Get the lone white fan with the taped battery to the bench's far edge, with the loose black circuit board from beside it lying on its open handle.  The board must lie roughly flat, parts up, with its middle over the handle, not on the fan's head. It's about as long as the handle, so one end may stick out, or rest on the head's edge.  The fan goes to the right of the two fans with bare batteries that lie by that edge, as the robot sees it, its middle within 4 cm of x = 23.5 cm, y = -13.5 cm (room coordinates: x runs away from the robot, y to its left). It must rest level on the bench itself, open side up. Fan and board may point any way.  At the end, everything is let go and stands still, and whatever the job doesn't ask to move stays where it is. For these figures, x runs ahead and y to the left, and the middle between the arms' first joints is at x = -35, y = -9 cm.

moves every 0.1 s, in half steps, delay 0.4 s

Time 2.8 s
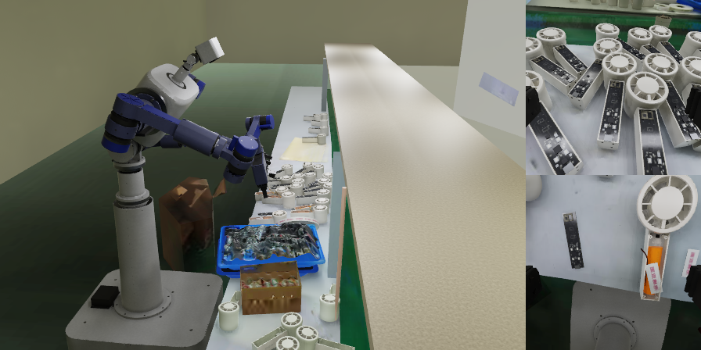C520 R504683693521597510499511401082e480624600 L511685800592537488489495401082e356667817

R502504498
R502504498
R502504498
hold
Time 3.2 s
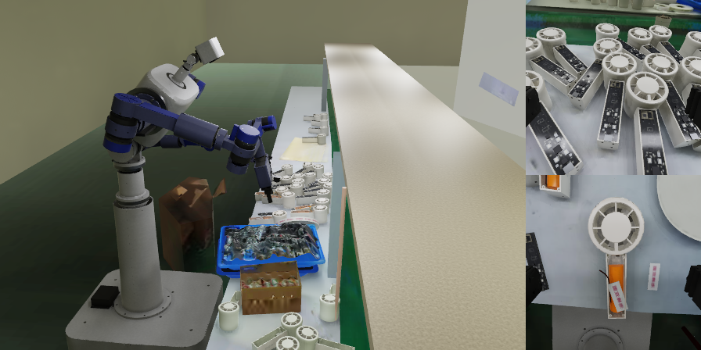C520 R508685685525597499495500400082e482617599 L511685800592537488489495401082e356667817

R494524499500500500472
R486546500500498500472
R480574498500498500484
R478592498500498500495
R484588498
R492576499
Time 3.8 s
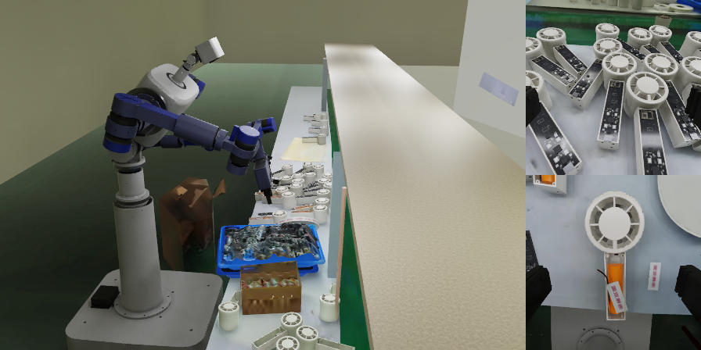C520 R507688685524597499495500400065e481619599 L511685800592537488489495401082e356667817

R498556498
R498540500
R498520500
R500506500
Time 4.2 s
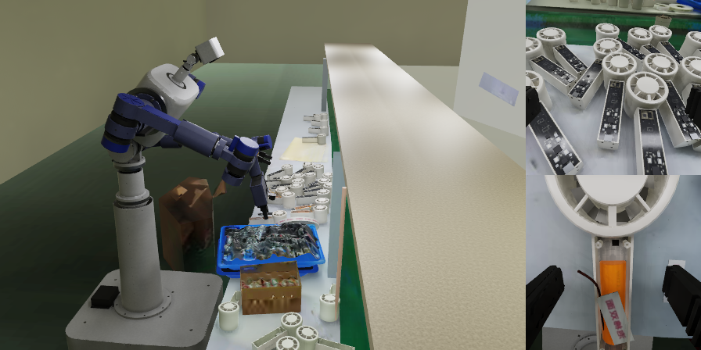C520 R504705684524597499496500400056e479627599 L511685800592537488489495401082e356667817

hold
hold
R500500500500500500460
R500500500500500500460
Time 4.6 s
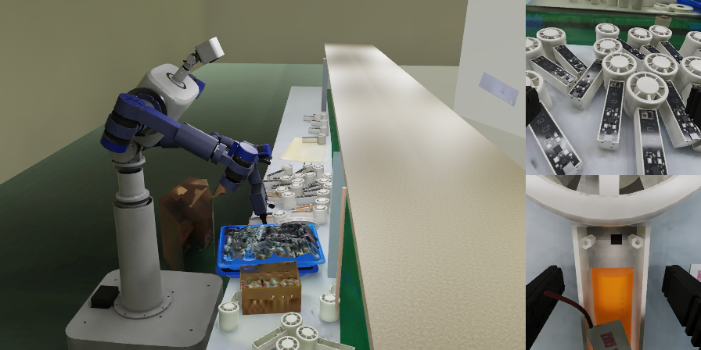C520 R503712684524597499495500400055e477630599 L511685800592537488489495401082e356667817

R500502500500500500460
R500500500500500500474
R500500500500500500475
R500500500500500500475
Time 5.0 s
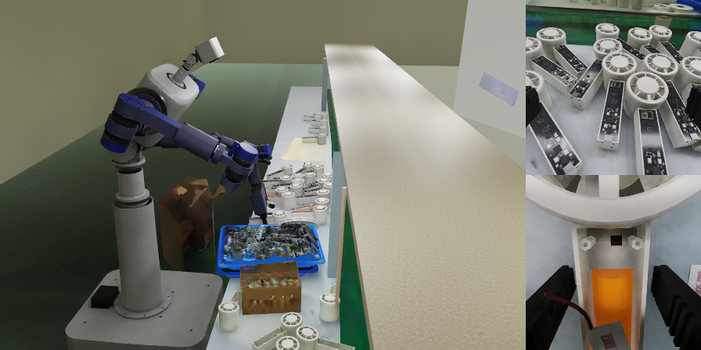C520 R504712685524597499495500400035e477630599 L511685800592537488489495401082e356667817

R500500498500500500475
R500478500
R500454500
R528436497
R554428494500502500490
R585454491500506500490
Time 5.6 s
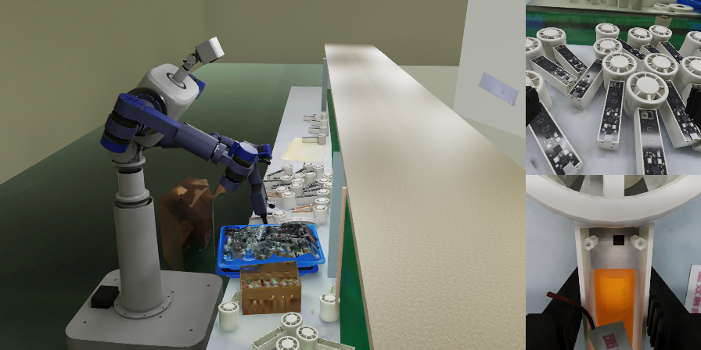C520 R503711685524597499496500400026e478629599 L511685800592537488489495401082e356667817

R604484491500506500490
R610496490500506500490
R610496490502506500490
R600502491
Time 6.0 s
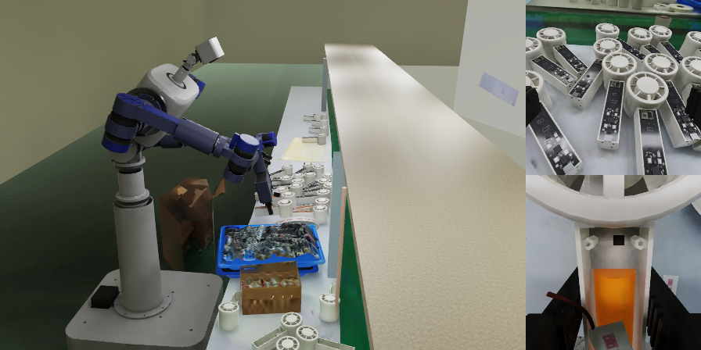C520 R511699684524597499495500400026e480624600 L511685800592537488489495401082e356667817

R588510492500504500490
R562530495
R540546500
R518550500
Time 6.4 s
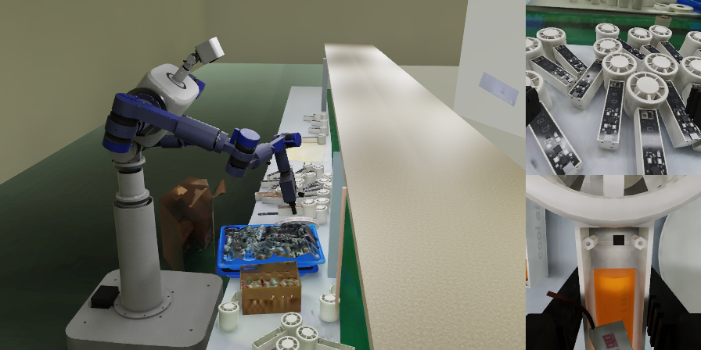C520 R534699681524597498491500400026e481621603 L511685800592537488489495401082e356667817

R504544502
R500532500
R498522500
R500510500
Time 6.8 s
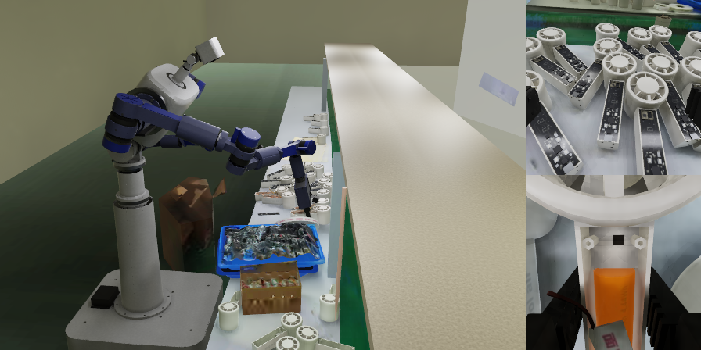C520 R546705680524597497489500401026e481621610 L511685800592537488489495401082e356667817

hold
hold
hold
R500500500500502500519
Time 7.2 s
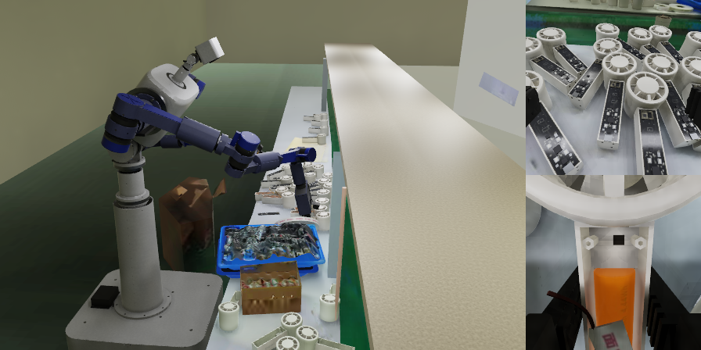C520 R546711680524597498489500401026e480624611 L511685800592537488489495401082e356667817

R500500500500502500519
R500500502500500500515
R500500500
hold
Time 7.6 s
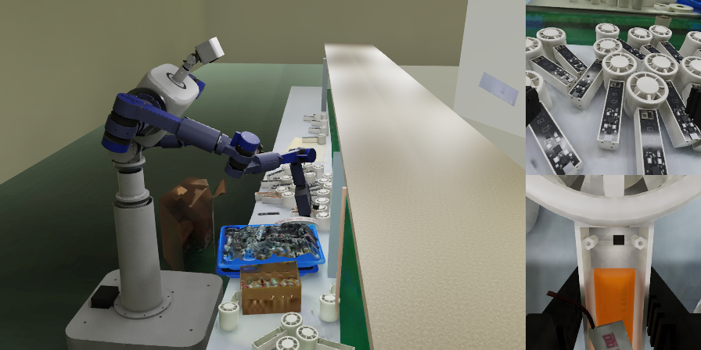C520 R546712680524597498489500401028e480624612 L511685800592537488489495401082e356667817

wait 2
R500478500
R500454500
R487430511500498502500
R472418523500496504500
R447448548501492508500
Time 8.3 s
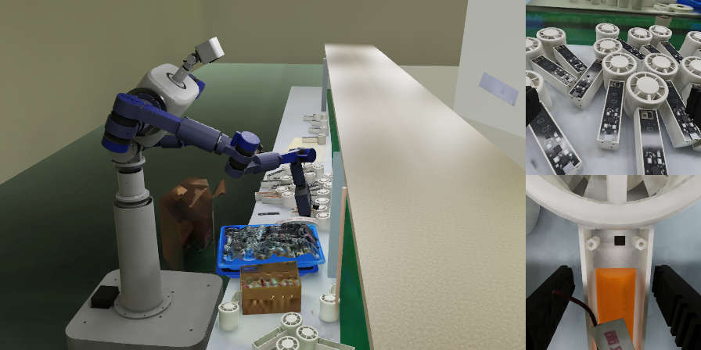C520 R546711680524597497489500401044e480624612 L511685800592537488489495401082e356667817

R427482564499490512500
R418500573500488514500
R416504576502488514500
R416504574502488516500
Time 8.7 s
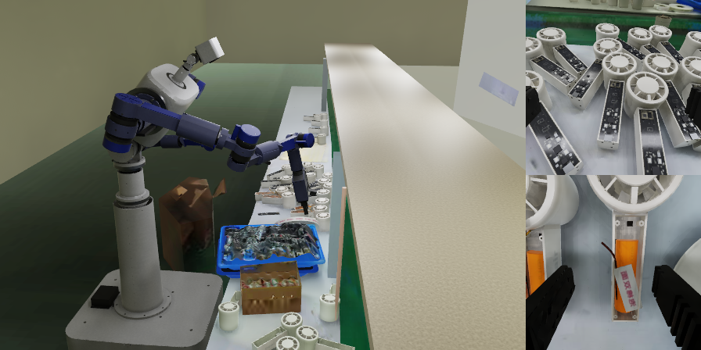C520 R542697684522598498492500400044e482619612 L511685800592537488489495401082e356667817

R416504574500486516500
R419512571500488514500
R421520569499488512500
R445542548501492508500
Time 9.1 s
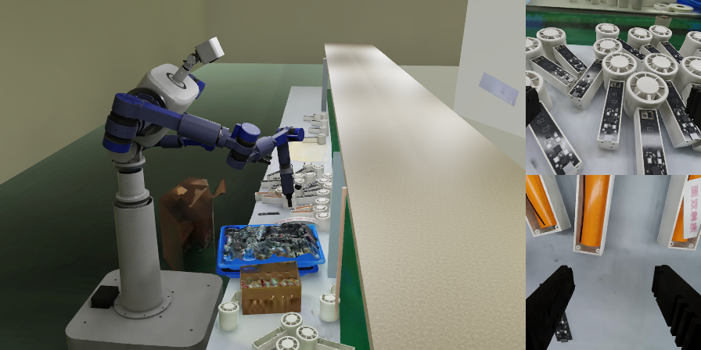C520 R525697699512599500500500400044e481620620 L511685800592537488489495401082e356667817

R467562530501496506500
R485562512
R494554503
R498538502
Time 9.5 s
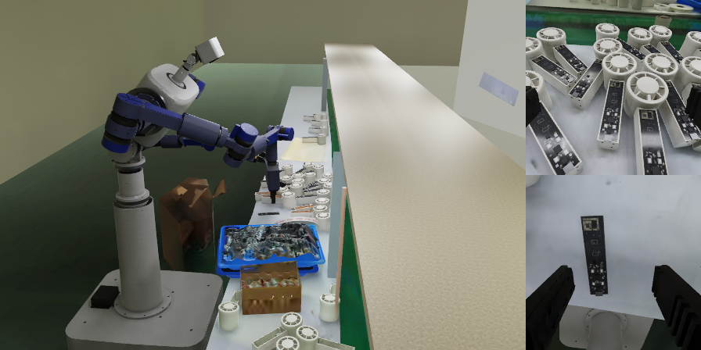C520 R509700713502600500508500400044e478623631 L511685800592537488489495401082e356667817

R498526500
R498512500
R500504500
hold
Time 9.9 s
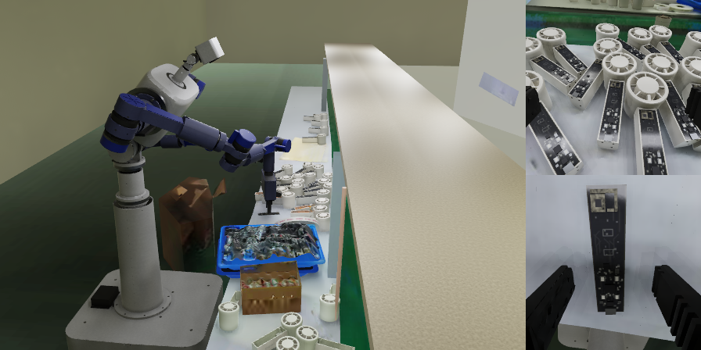C520 R506713715500600500509500400044e474628635 L511685800592537488489495401082e356667817

hold
R500502502
R498504504
R498504504
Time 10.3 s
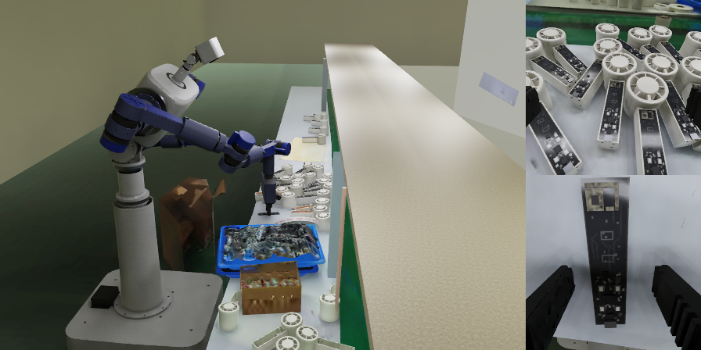C520 R506715715500600500509500400044e474629635 L511685800592537488489495401082e356667817

R500504504500498500500
R500504502
R500504500
R500506500
R500506500
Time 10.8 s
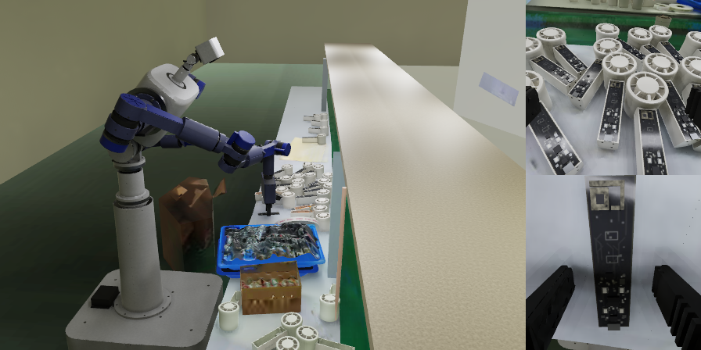C520 R506715716500600500509500400044e473629636 L511685800592537488489495401082e356667817

R500506500
R500500500
R500500500
R500500500
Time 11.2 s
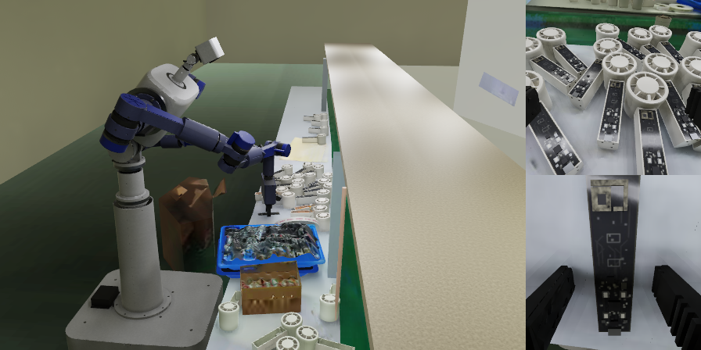C520 R506716716500600500510500400044e473629636 L511685800592537488489495401082e356667817

R500498498
R500496498
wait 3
R500502500500500500460
R500500500500500500460
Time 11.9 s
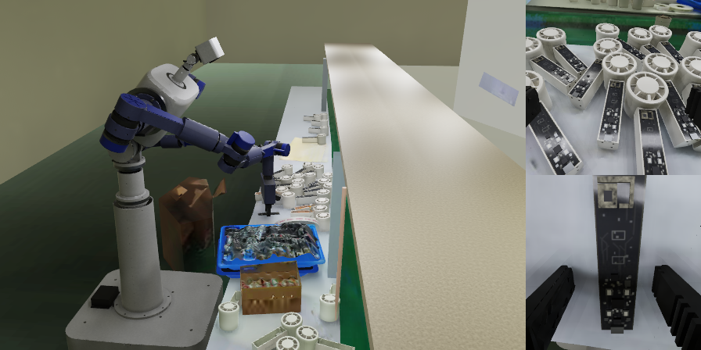C520 R506716717500600500511500401044e473630637 L511685800592537488489495401082e356667817

R500500500500500500469
R500500500500500500480
R500500500500500500480
R500500500500500500480
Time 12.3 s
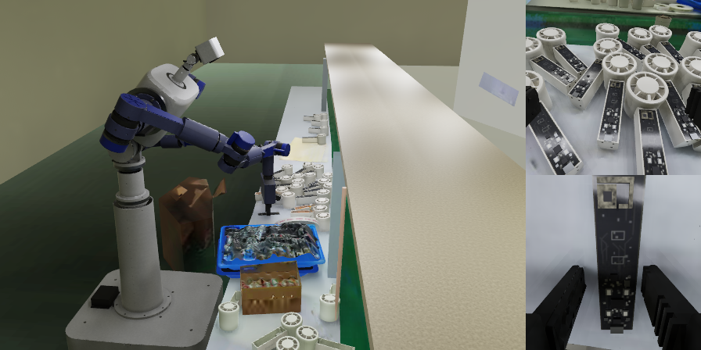C520 R506716717500600500511500401026e473629636 L511685800592537488489495401082e356667817

R500476500
R500452500
R513426487500504498490
R527412473500508498490
R552442446500516496490
R570476426499524492490
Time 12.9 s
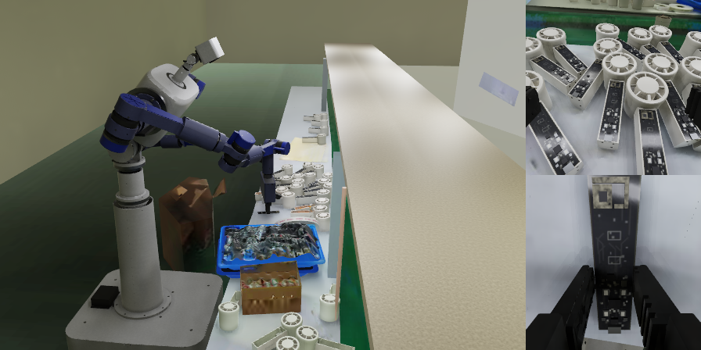C520 R506713716500600500511500401021e474628635 L511685800592537488489495401082e356667817

R577496415499526492490
R577498417499524492490
R572500422499524492490
R567500428499522494490
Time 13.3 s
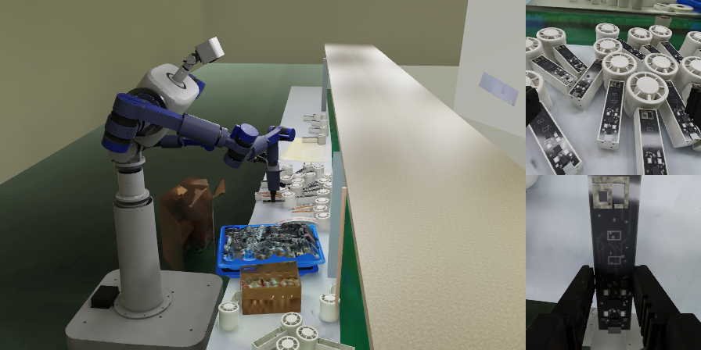C520 R513699709502600500502500400021e478622628 L511685800592537488489495401082e356667817

R557506437500520496490
R548510446500518496490
R532522464500510496490
R520532478500506498490
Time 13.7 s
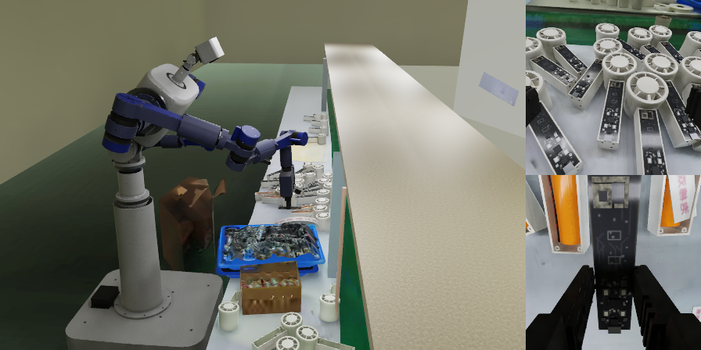C520 R528699692507600499484500401021e481621617 L511685800592537488489495401082e356667817

R509530489
R502524496
R500512500
hold
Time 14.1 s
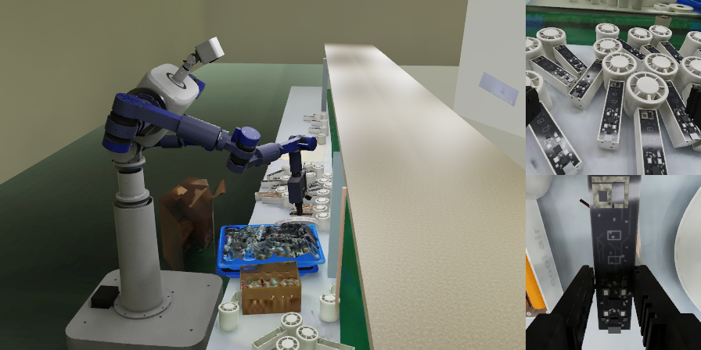C520 R537702683510599498474500404021e481621613 L511685800592537488489495401082e356667817

hold
hold
hold
R500500500500500500520
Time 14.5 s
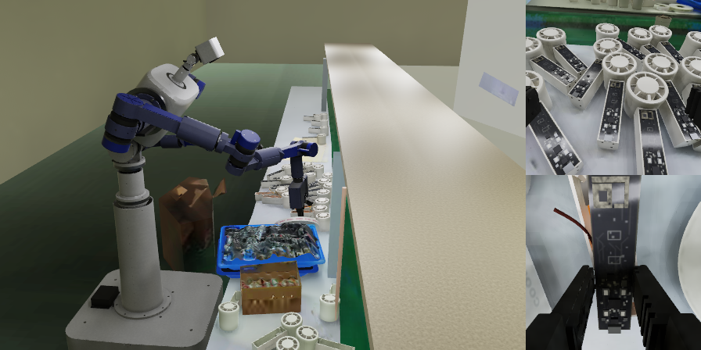C520 R538706681510599497472500404021e481623613 L511685800592537488489495401082e356667817

R500500500500500500520
R500500500500500500515
hold
hold
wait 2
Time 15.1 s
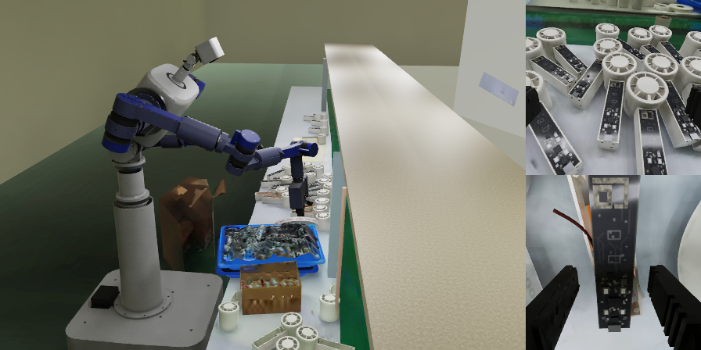C520 R538706681510599497472500404039e481623613 L511685800592537488489495401082e356667817

R500474500500500498500
R500448500
R502418500497500488500
R502400500494500481500
R504408498494498479500
R504422498494500481500
R502444498496500484500
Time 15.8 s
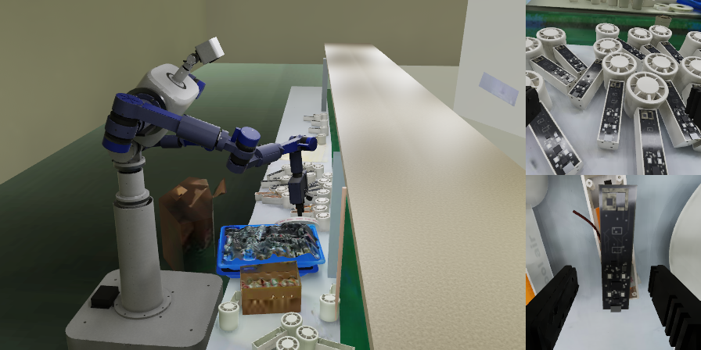C520 R538699682513599497473500404040e482620611 L511685800592537488489495401082e356667817

R502460498497500488500
R502482498
R500496500
hold
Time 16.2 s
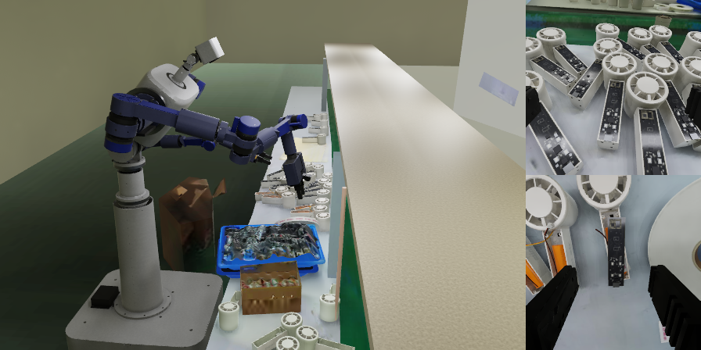C520 R538681682526596493473501404040e484611608 L511685800592537488489495401082e356667817

hold
hold
hold
hold
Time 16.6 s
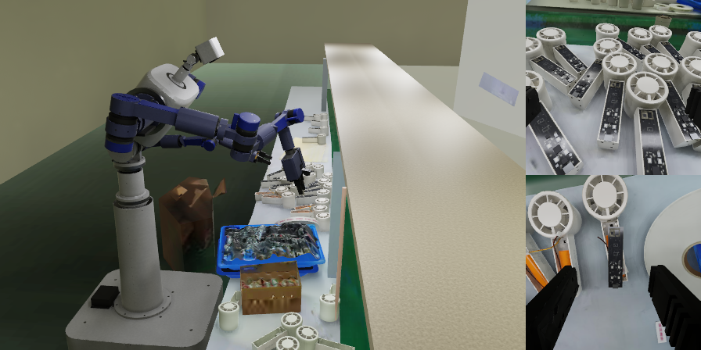C520 R538677682530595492473500404040e484609607 L511685800592537488489495401082e356667817

hold
hold
hold
hold
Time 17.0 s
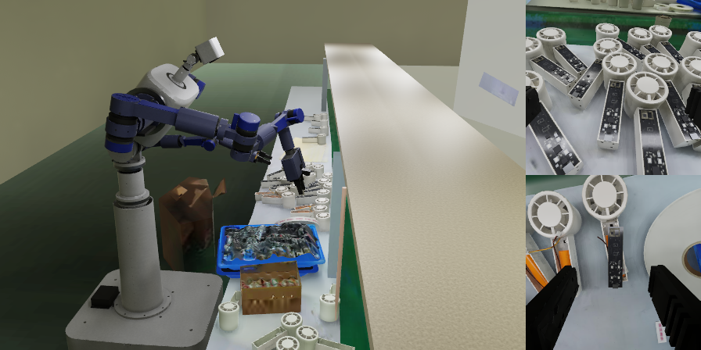C520 R538677682530595492473500404040e484609607 L511685800592537488489495401082e356667817

hold
hold
hold
hold
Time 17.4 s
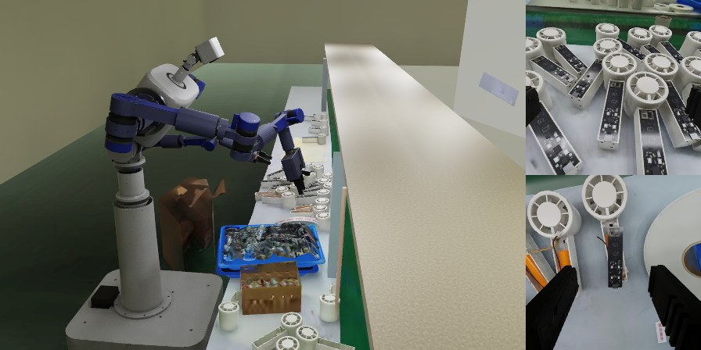C520 R538677682530595492473500404040e484609607 L511685800592537488489495401082e356667817

done
